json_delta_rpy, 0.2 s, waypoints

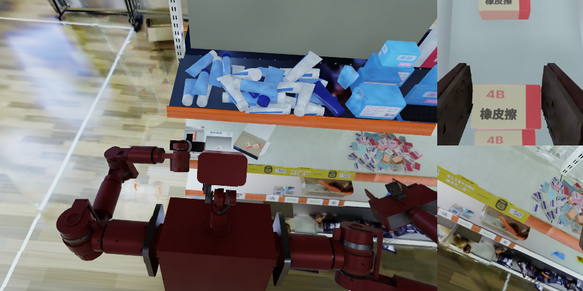R 180 -479 337, 77 1 -64, 31 -88 36, 74. L 480 153 36, 55 1 -83, 1 -100 0, 34. Camera -167 -1 1029, 55 2 -83, 7 -100 2

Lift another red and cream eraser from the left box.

{"right": {"position": {"x": -0.1, "y": 0.0, "z": 0.2}, "rotation": {"roll": 0.0, "pitch": -0.1, "yaw": 0.0}}, "left": {"position": {"x": 1.5, "y": 1.7, "z": 8.7}, "rotation": {"roll": 0.1, "pitch": -0.3, "yaw": -0.4}, "grip": 0.31}}
